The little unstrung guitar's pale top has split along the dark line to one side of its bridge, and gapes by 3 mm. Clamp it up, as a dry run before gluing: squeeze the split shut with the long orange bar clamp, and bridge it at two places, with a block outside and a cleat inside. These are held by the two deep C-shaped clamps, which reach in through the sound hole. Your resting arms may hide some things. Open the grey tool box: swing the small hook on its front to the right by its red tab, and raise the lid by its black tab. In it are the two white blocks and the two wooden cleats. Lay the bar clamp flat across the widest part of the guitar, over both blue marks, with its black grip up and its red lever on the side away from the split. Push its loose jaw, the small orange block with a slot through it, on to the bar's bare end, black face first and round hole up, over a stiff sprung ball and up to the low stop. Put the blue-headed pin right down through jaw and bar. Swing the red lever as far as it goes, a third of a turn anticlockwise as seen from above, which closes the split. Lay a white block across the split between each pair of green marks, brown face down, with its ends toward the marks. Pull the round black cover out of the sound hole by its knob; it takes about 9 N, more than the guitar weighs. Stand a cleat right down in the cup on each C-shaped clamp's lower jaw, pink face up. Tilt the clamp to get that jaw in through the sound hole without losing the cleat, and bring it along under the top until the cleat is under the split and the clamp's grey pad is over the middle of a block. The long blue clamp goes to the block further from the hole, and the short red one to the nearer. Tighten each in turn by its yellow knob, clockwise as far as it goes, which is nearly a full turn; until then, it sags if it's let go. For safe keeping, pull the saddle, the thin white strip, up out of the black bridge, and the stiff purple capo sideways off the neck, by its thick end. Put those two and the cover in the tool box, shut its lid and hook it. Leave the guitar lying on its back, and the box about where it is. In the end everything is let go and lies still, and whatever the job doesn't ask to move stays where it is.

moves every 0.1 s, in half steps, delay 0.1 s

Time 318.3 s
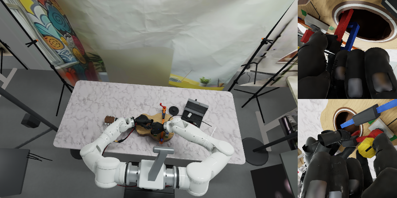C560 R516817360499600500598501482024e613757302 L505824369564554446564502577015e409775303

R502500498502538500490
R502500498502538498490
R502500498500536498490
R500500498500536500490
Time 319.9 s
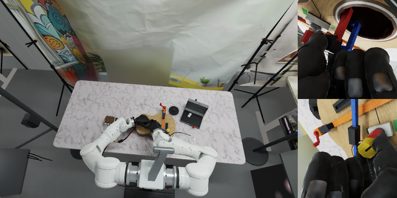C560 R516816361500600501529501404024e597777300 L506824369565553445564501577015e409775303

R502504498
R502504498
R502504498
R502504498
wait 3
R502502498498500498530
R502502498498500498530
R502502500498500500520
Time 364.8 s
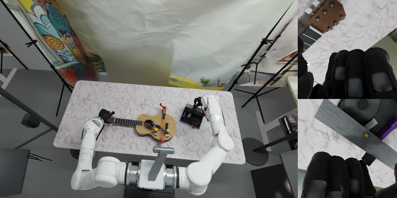C560 R605812408452585478462458418065e610747312 L419811381511599498513500599056e403779266

R491492491492500505500
R491492491492500505500
R493492490492500505500
R496494494494500502500
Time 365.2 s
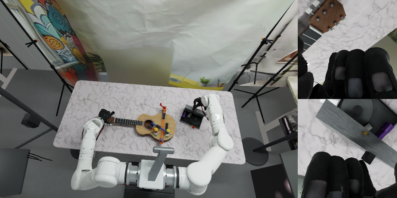C560 R603811406450582473463452420065e609746313 L419811381511599498513500599056e403779266

R496496498
hold
hold
hold
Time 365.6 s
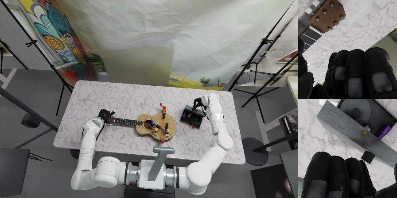C560 R603810405449581472464450421065e609746314 L419811381511599498513500599056e403779266

hold
R498500500500498502488
R498500500500500502488
hold
hold
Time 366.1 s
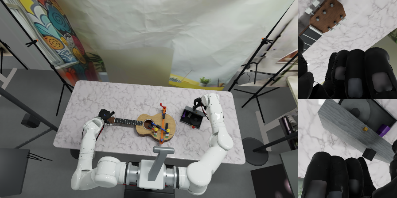C560 R603810405449581472464450421056e609746314 L419811381511599498513500599056e403779266

hold
hold
R495510510
R489522519496500500500
R495514514
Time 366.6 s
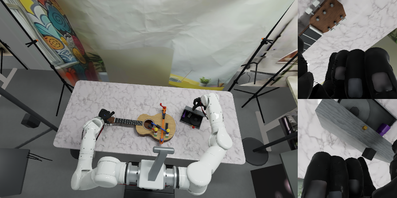C560 R601812407448581471464449422056e607746315 L419811381511599498513500599056e403779266

R501512512
R501514514498502500500
R493516513
R503508508
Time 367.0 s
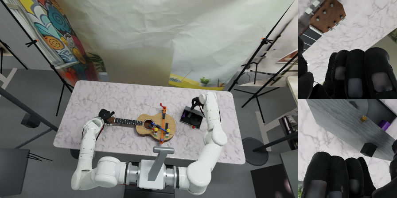C560 R600814409448580470465448422056e602746320 L419811381511599498513500599056e403779266

R504508506
R499508508500500500500
R497510508
R499510510498500500500
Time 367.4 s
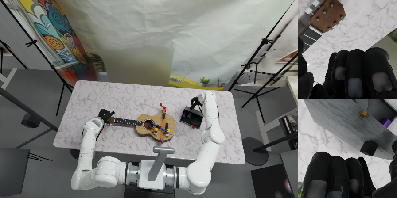C560 R599817411448579470465447423056e598746323 L419811381511599498513500599056e403779266

R499510510
R502504506
R508502499
R506500500
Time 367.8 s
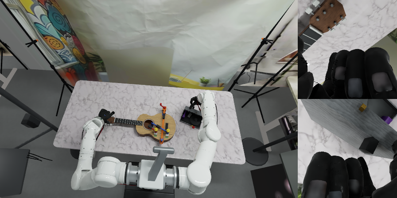C560 R598818412447579469465446423056e593745325 L419811381511599498513500599056e403779266

R504500500
R504500500
R504498500
hold
hold
